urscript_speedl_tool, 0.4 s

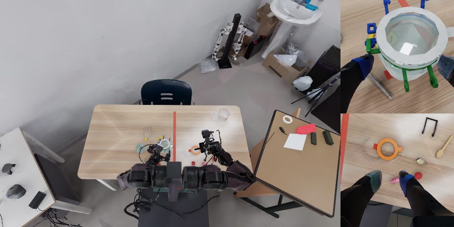R 219 1153 449, -10 91 40, 97 0 23, 24. L -47 1287 487, 37 49 79, 91 1 -42, 90. Camera 1337, 0 86 51, 100 0 0

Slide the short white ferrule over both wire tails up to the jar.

speedl(in_tool([0.000, 0.000, 0.000, 0.00, 0.00, 0.00]), a=5) # right
rq_move(187) # right
speedl(in_tool([-0.001, 0.000, 0.022, 0.00, 0.00, 0.00]), a=5) # left
rq_move(0) # left
